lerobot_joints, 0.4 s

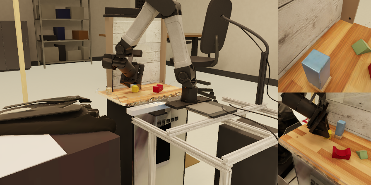R joints 31 105 53 -33 60 85, 319 46 26, 48 -72 -51, -83 -56 1, 54. Camera -720 754 324, 79 -56 -25, -58 -82 1
{"j1.pos": 31.0, "j2.pos": 105.5, "j3.pos": 52.6, "j4.pos": -32.7, "j5.pos": 59.6, "j6.pos": 84.6, "grip.pos": 72}

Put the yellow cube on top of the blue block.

{"j1.pos": 30.9, "j2.pos": 106.6, "j3.pos": 51.3, "j4.pos": -29.4, "j5.pos": 60.1, "j6.pos": 83.6, "grip.pos": 73}
